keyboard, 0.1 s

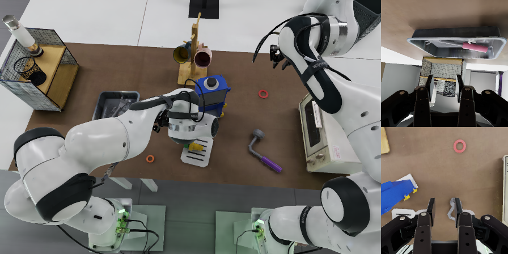R 345 674 565, -4 99 14, 98 7 -21, 30. L -171 879 459, -77 49 41, -40 13 -91, 37. Camera 1045, 1 91 41, 100 -1 0

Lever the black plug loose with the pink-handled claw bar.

R> a12 r3 i1 e1 L> a8 f2 q2 l1 x1
